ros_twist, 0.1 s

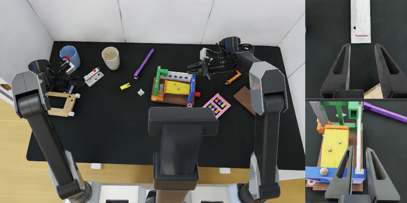R 463 -107 151, 10 88 -47, 99 -12 0, 20. L 452 391 64, 49 -50 -71, -71 -71 1, 36. Camera -30 40 968, 39 1 -92, 1 -100 -1

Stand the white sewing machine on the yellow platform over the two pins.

right_twist: {linear: {x: 0.000, y: 0.000, z: 0.000}, angular: {x: 0.00, y: 0.00, z: 0.00}}
right_gripper: {position: 0.021}
left_twist: {linear: {x: 0.044, y: -0.041, z: -0.043}, angular: {x: 0.03, y: -0.05, z: 0.02}}
left_gripper: {position: 0.036}
